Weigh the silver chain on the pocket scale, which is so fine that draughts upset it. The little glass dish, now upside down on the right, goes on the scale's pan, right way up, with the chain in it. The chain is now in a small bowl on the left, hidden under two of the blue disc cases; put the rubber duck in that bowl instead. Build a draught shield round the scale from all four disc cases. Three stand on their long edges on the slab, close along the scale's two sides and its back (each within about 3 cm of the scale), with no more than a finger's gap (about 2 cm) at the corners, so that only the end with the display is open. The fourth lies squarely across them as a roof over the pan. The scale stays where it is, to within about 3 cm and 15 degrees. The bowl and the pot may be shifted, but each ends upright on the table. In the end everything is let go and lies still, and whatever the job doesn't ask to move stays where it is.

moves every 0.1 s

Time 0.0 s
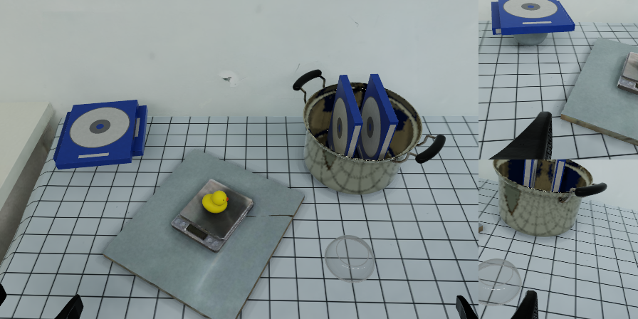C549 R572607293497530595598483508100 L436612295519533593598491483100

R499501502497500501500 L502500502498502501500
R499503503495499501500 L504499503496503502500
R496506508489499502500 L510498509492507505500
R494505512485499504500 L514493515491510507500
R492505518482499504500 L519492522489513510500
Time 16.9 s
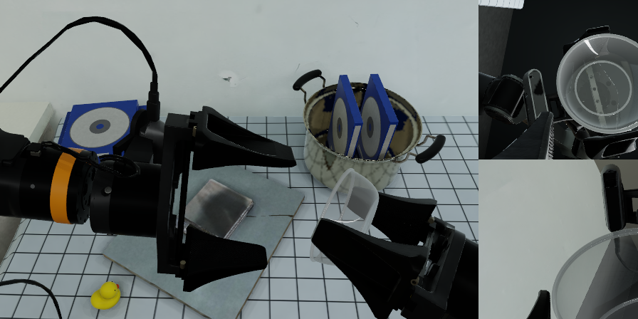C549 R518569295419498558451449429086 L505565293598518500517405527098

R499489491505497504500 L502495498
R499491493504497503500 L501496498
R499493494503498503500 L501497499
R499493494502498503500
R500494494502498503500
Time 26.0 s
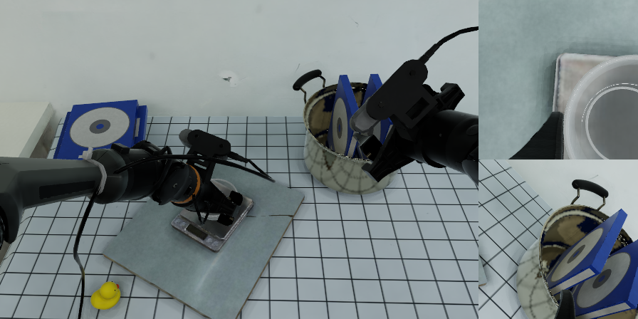C549 R545594350478553582573453550061 L484642352525586545588500452086

R504523519486518513494 L503498504
R503523518486518513492 L502498504
R502524518486518513494 L501498503
R501524517487519513492 L501498502
R501525517487520513495
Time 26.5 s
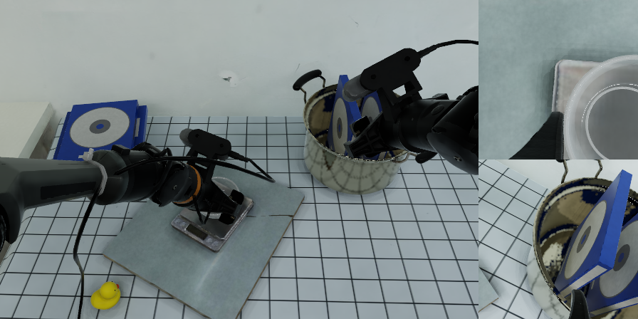C549 R546601358487562577589473537049 L485642353526585547588500452086

R501524515488520513500
R501522513490518511500
R499519509492514509500
R498516507493511507500
R498514506494509505500
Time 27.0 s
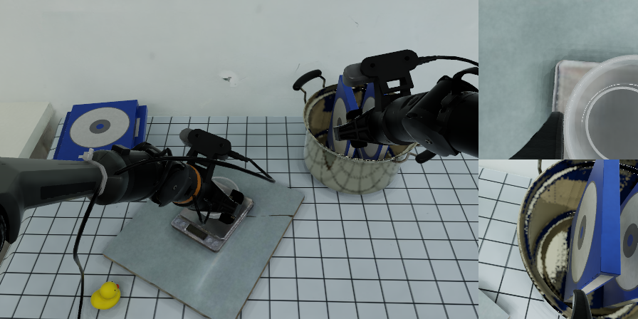C549 R548608364495570572598492515048 L485642353526585547588500452086

R498513505494508505500
R498513503495508505500
R498512502495507504500
R498512502495507503500
R498512503495506503500
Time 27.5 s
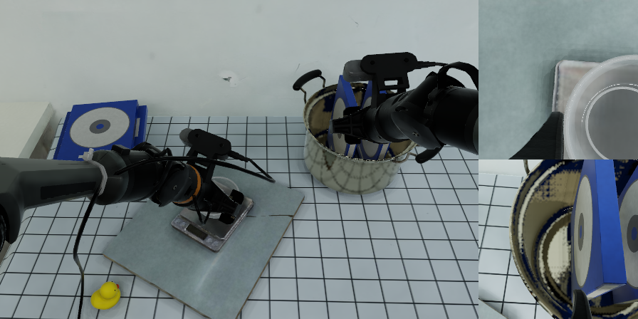C549 R548611366498573569600498505048 L485642353526585547588500452086

R498510501496505502500
R498508499497502501500
R498506498
R498505498
R498505498
R498505498
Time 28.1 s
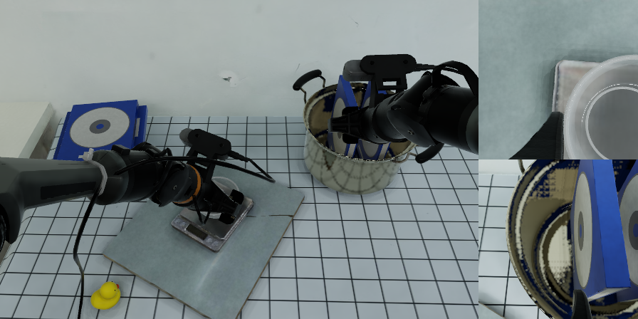C549 R548613367499574568600500502048 L485642353526585547588500452086

R498504498
R498502499
hold
hold
hold
